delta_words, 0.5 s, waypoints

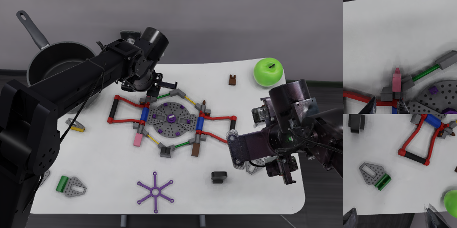R 208 672 248, -11 95 28, -22 -29 93, 65. L -59 772 436, 5 96 29, 98 1 -21, 19. Camera 841, 1 91 42, 100 -2 0

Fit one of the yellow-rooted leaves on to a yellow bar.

R left 163 up 24 away 9 tipaway 1 cw 16 tipleft 23 open 1 L left 137 up 56 near 47 tipnear 7 ccw 3 tipleft 3 open 40
